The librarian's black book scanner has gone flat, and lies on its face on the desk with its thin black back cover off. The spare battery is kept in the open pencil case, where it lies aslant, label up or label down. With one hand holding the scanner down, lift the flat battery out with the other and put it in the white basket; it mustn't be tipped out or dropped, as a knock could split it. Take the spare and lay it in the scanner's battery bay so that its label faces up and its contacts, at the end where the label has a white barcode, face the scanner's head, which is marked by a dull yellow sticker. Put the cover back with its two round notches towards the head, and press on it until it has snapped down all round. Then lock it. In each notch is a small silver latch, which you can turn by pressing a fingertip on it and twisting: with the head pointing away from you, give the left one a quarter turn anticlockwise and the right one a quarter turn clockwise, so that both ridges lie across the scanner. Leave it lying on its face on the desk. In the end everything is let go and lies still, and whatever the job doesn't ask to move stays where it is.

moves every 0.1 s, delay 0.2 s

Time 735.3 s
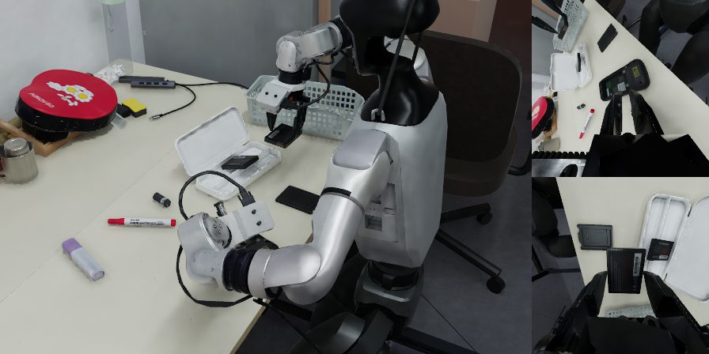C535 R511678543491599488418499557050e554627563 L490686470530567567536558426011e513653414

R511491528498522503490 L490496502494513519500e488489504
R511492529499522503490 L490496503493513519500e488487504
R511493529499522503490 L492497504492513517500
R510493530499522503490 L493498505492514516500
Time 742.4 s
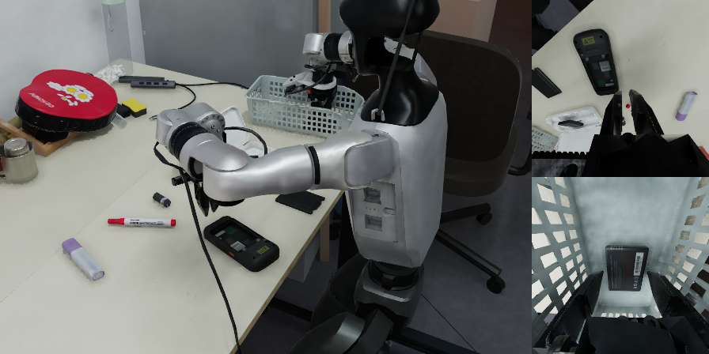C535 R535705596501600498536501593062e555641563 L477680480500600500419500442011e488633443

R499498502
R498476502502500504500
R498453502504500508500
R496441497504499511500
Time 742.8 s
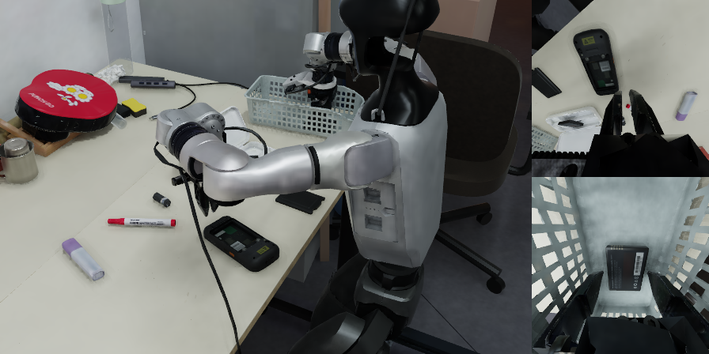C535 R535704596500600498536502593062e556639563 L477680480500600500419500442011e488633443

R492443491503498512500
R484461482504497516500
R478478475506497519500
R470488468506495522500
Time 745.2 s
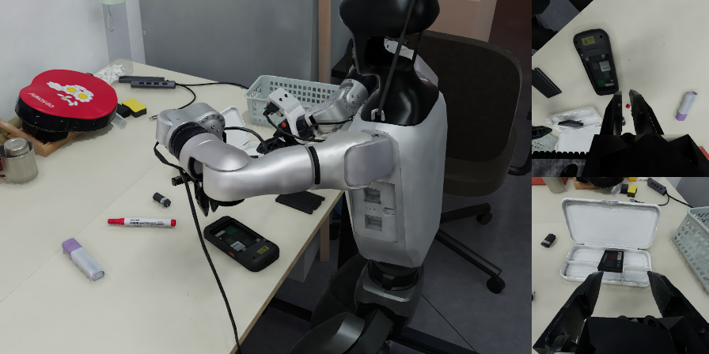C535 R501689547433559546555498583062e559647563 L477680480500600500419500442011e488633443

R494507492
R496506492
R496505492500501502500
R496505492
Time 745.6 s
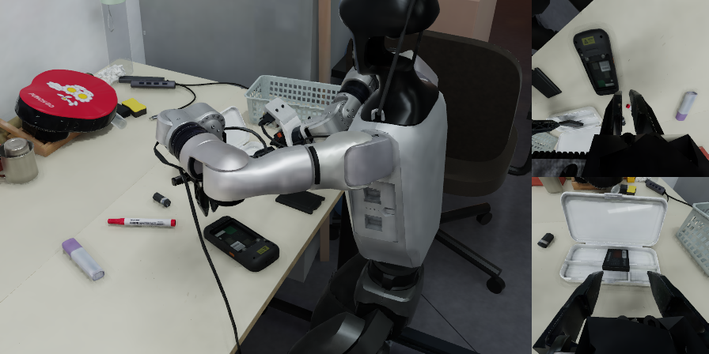C535 R499692545433557548557497582062e555652560 L477680480500600500419500442011e488633443

R496504492
R497504492
R497503493500500502500e501512494
R498501495e502510496
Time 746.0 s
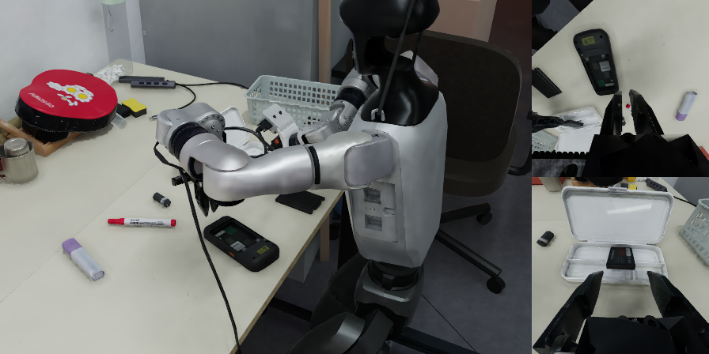C535 R498694543434556549558497581062e554655558 L477680480500600500419500442011e488633443

R498497496
R497495497
R498496496
R498497496
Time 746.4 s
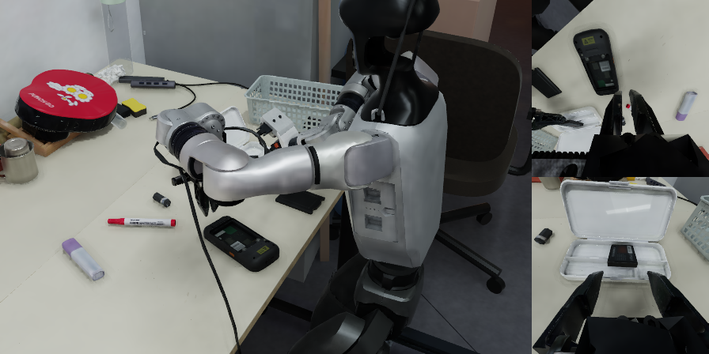C535 R498695543434556550559496581062e554657557 L477680480500600500419500442011e488633443

R499498496
R499499497
R499499498
hold
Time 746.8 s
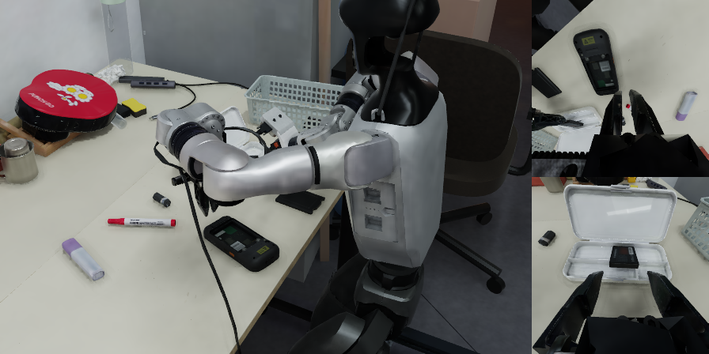C535 R497695542433555549558498581062e554657557 L477680480500600500419500442011e488633443

hold
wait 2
R494504505499501501500
R490507508
R491508509498502501500
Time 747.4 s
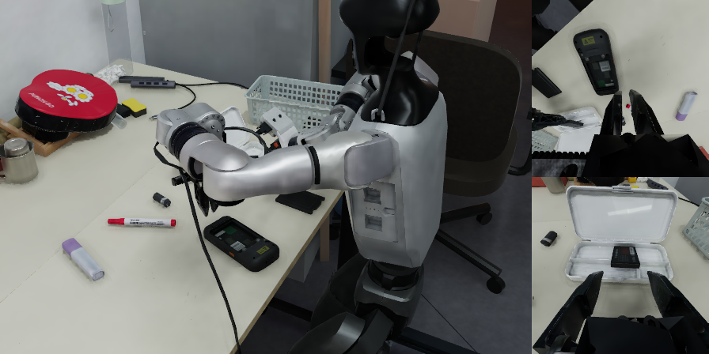C535 R497695542433555549558498581062e554657557 L477680480500600500419500442011e488633443

R492508508
R492507507
R493507507
R495504505
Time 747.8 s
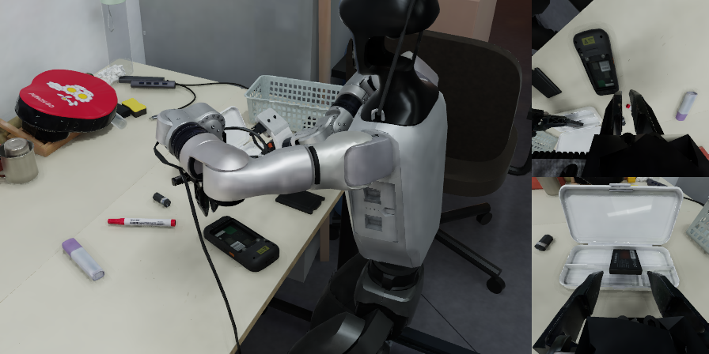C535 R494697544433555549559500581062e553657557 L477680480500600500419500442011e488633443

R495504505
R494504505
R493505506
R493504506e501504498
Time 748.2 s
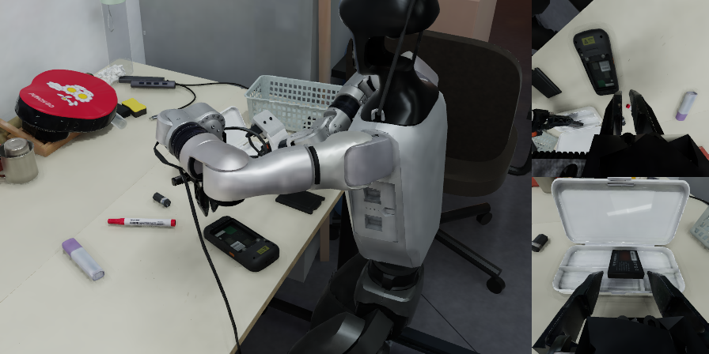C535 R492699546433555549559500581062e553658556 L477680480500600500419500442011e488633443

R495503504e502504498
R498501503
R498499502
hold
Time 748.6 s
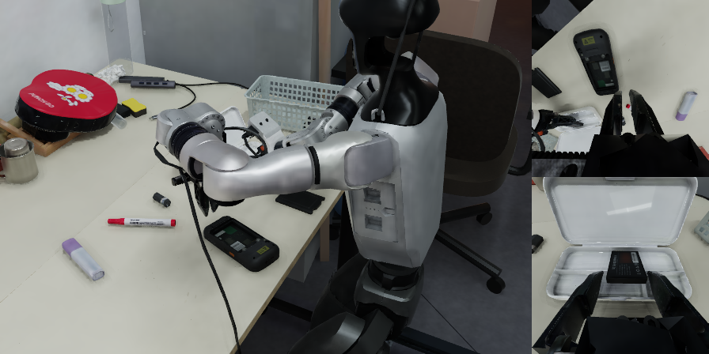C535 R490700547433556549560500580062e553659556 L477680480500600500419500442011e488633443

hold
hold
hold
hold
hold
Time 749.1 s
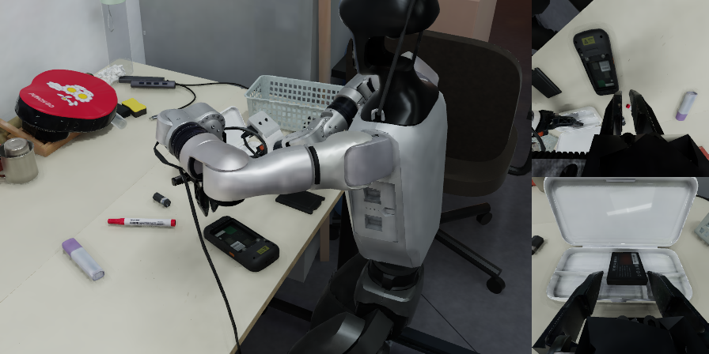C535 R490700547433556549560500580062e553659556 L477680480500600500419500442011e488633442

R500500501500500500476 L505495508501500506540
R500500501500500500476 L510491515502501511540
R502490499500500500488 L514488521502503515537
R505480498500500500489 L515488522502503516518
R506474495501495500489 L515488523501504516507e500481510
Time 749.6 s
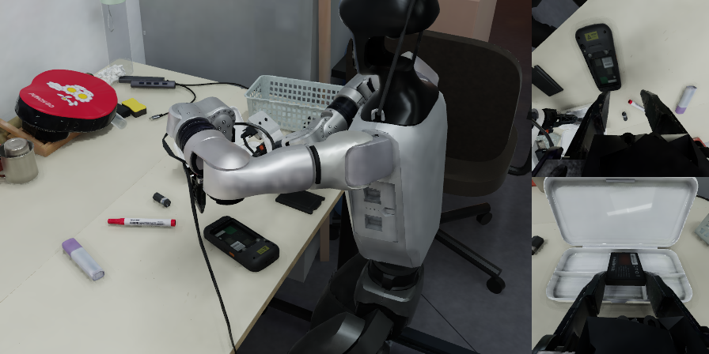C535 R490699547433555549559500581050e554657557 L480678484490599502418493443055e488630443

R506474493501490499489 L516489523501505515500e500479515
R506481492503484499490 L516492521499507513500
R506488491504480499490 L517495520499508511500
R505492490504478498490 L514493520499510510500
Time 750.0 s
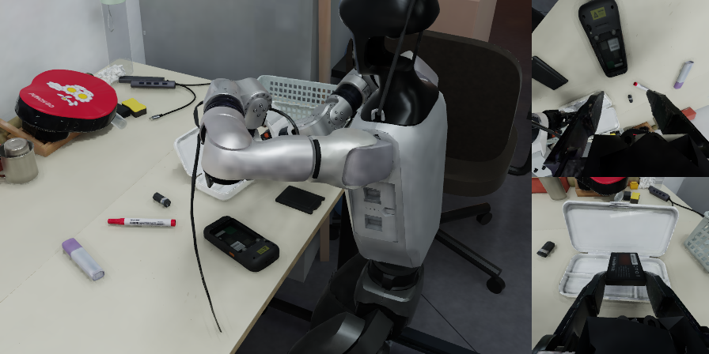C535 R492691547430554546554498584050e555653560 L485673492473596506417479449061e488625446

R505492491505477498490 L513492520500511509500e504482522
R505492490505477499490 L512493519500512507500e506480520
R506493491505477499490 L511495518500513506500
R505493490505477499490 L512498517499514504500
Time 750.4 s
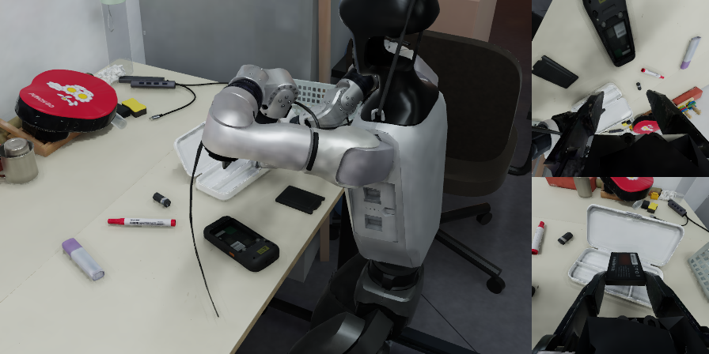C535 R494687546420553529528491595050e562644563 L492668501461591512413468463061e488620455

R506494491505477498490 L511496517500515504500
R506494491505477498490 L509495517502515503500e506489511
R507495492505477498490 L508495517503515502500e506489509
R507495493505478498490 L507496516502515502500
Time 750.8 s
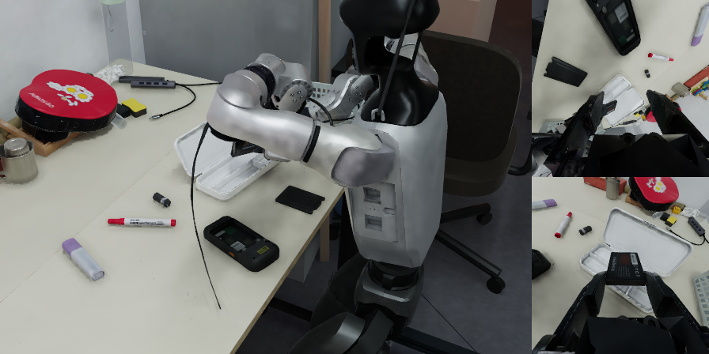C535 R496685544416553510501484599050e569636565 L497667507461590520409464480061e490616461

R507495493506478499490 L508499515501515500500
R508495494506478499490 L507496516502515500500
R508495495506478499490 L507496516503515500500
R507494496505479499490 L506498515503515500500
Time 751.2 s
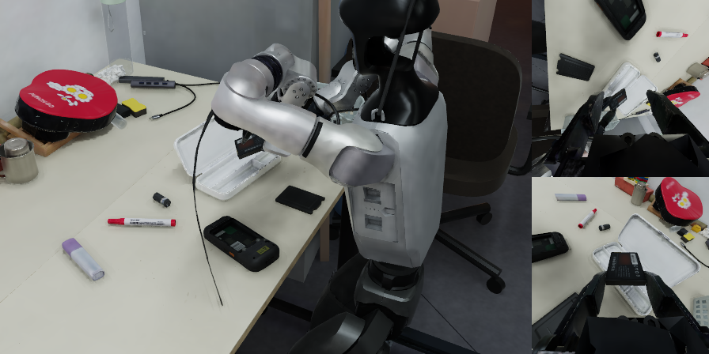C535 R498683541417554489474478594050e574630564 L500666513464589529407464497061e491615464

R507494496505479499490 L506498515504515500500
R507494497506479499490 L505498516504515500500
R507493497506479499490 L505498516504515499500
R507492497506479500490 L504499516505515499500
